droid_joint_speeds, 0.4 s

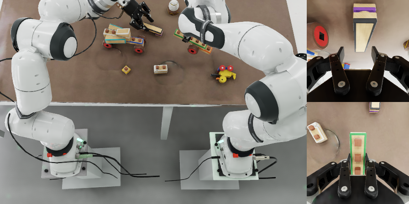R joints -5 -13 29 -136 19 132 -56, 450 -165 126, 7 19 -98, 93 -37 0, 32. L joints -16 32 -11 -94 -45 117 -66, 571 7 54, -26 -67 -70, 93 -37 1, 58. Camera -275 -21 1153, 36 0 -93, 1 -100 0

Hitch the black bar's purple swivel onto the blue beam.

[0.00, 0.00, 0.00, 0.00, 0.00, 0.00, 0.00, 1.00, -0.03, 0.03, -0.01, -0.02, -0.02, 0.07, 0.03, 0.34]
